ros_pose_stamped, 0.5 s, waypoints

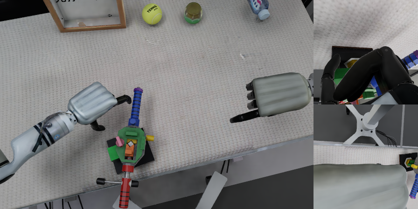R 274 -197 178, -27 24 -93, -4 96 26, 94, tips -23 73 130, -31 154 135, -29 87 77, -41 86 60, -60 81 54. L 380 125 73, -32 -44 -84, 48 -84 26, 92, tips 24 73 132, 41 152 141, 36 84 80, 49 85 63, 64 81 53. Camera 154 62 770, 31 -8 -95, -22 -98 0
right_pose: {position: {x: 0.2745, y: -0.1973, z: 0.1784}, orientation: {x: 0.036, y: -0.982, z: -0.128, w: 0.134}}
right_gripper: {position: 0.0937}
right_thumb: {thumb_x: -0.0226, thumb_y: 0.0727, thumb_z: 0.1304}
right_index: {index_x: -0.0311, index_y: 0.1545, index_z: 0.1349}
right_middle: {middle_x: -0.0287, middle_y: 0.0870, middle_z: 0.0775}
right_ring: {ring_x: -0.0409, ring_y: 0.0860, ring_z: 0.0601}
right_little: {little_x: -0.0599, little_y: 0.0806, little_z: 0.0543}
left_pose: {position: {x: 0.3804, y: 0.1254, z: 0.0734}, orientation: {x: 0.935, y: 0.212, z: -0.213, w: 0.185}}
left_gripper: {position: 0.0919}
left_thumb: {thumb_x: 0.0241, thumb_y: 0.0729, thumb_z: 0.1315}
left_index: {index_x: 0.0414, index_y: 0.1519, index_z: 0.1405}
left_middle: {middle_x: 0.0355, middle_y: 0.0842, middle_z: 0.0804}
left_ring: {ring_x: 0.0486, ring_y: 0.0854, ring_z: 0.0634}
left_little: {little_x: 0.0641, little_y: 0.0811, little_z: 0.0531}

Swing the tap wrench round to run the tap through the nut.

right_pose: {position: {x: 0.2746, y: -0.1973, z: 0.1783}, orientation: {x: 0.036, y: -0.982, z: -0.128, w: 0.134}}
right_gripper: {position: 0.0993}
right_thumb: {thumb_x: -0.0225, thumb_y: 0.0735, thumb_z: 0.1300}
right_index: {index_x: -0.0311, index_y: 0.1542, index_z: 0.1349}
left_pose: {position: {x: 0.3748, y: 0.0919, z: 0.0737}, orientation: {x: 0.943, y: 0.173, z: -0.220, w: 0.178}}
left_gripper: {position: 0.0992}
left_thumb: {thumb_x: 0.0240, thumb_y: 0.0737, thumb_z: 0.1311}
left_index: {index_x: 0.0415, index_y: 0.1517, index_z: 0.1406}
left_little: {little_x: 0.0642, little_y: 0.0811, little_z: 0.0532}
